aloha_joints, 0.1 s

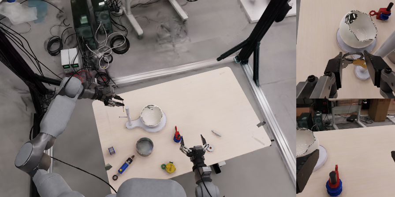R joints -101 76 35 127 12 -11 -4, 422 -213 186, 95 13 -27, 14 -99 2, 100. L joints 7 -46 20 -65 -26 22 75, 582 165 199, 10 -73 -68, -96 -25 12, 31. Camera 35 15 1315, 46 1 -89, 6 -100 2
[0.122, -0.797, 0.355, -1.142, -0.449, 0.386, 1.311, 0.31, -1.767, 1.329, 0.602, 2.219, 0.206, -0.188, -0.067, 1.00]

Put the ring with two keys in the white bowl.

[0.042, -0.870, 0.424, -1.069, -0.466, 0.422, 1.316, 0.00, -1.767, 1.329, 0.602, 2.219, 0.206, -0.188, -0.067, 1.00]
